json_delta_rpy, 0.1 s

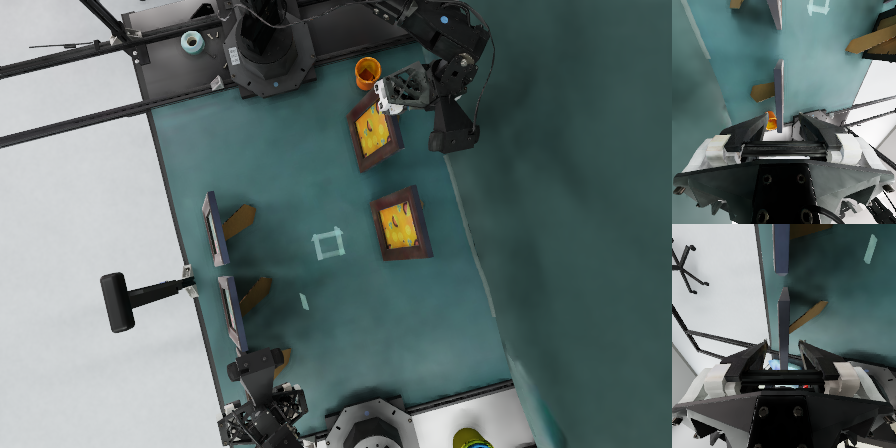R -191 -256 167, -36 1 -93, 93 -2 -36, 52. L 212 209 225, -33 2 -95, -94 1 33, 51. Camera 36 2 940, 1 4 -100, 97 -26 0

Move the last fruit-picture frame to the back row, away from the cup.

{"right": {"grip": 0.73}, "left": {"position": {"x": 0.5, "y": 0.2, "z": -0.7}, "rotation": {"roll": 0.1, "pitch": 0.1, "yaw": -0.1}, "grip": 0.80}}
